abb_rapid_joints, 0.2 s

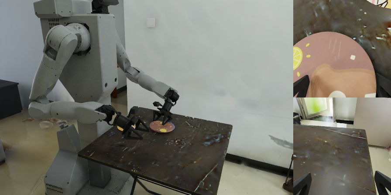R joints 31 -4 -3 127 -3 -26 1, 442 -258 154, 93 -1 -36, 0 -100 3, 89. L joints 7 41 -31 -95 -9 -20 79, 399 141 21, -28 -67 -69, -81 54 -20, 90. Camera 766 -1130 677, -32 89 -34, 94 34 0
T_ROB_R: MoveAbsJ [31.4,-4.5,-3.5,126.8,-3.4,-26.5,0.6], vmax, fine, tool0;
T_ROB_R: g_MoveTo 89.3;
T_ROB_L: MoveAbsJ [6.6,40.7,-31.1,-94.7,-8.5,-20.0,78.8], vmax, fine, tool0;
T_ROB_L: g_MoveTo 90.0;

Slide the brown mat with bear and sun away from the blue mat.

T_ROB_L: MoveAbsJ [9.1,38.4,-31.8,-92.4,-9.2,-19.0,79.0], vmax, fine, tool0;
T_ROB_L: g_MoveTo 89.9;
